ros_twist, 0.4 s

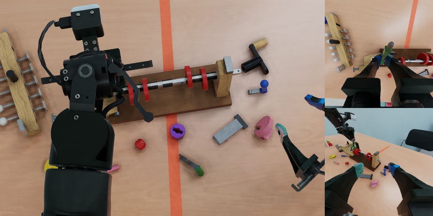R 252 -193 155, 78 61 -12, 62 -78 7, 58. L 362 107 116, 43 2 -90, 10 -99 3, 7. Camera 40 25 918, 30 -2 -95, -6 -100 0

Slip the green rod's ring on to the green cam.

right_twist: {linear: {x: 0.001, y: 0.001, z: 0.004}, angular: {x: -0.01, y: 0.00, z: 0.01}}
right_gripper: {position: 0.059}
left_twist: {linear: {x: 0.003, y: -0.002, z: 0.003}, angular: {x: 0.00, y: -0.01, z: 0.00}}
left_gripper: {position: 0.000}
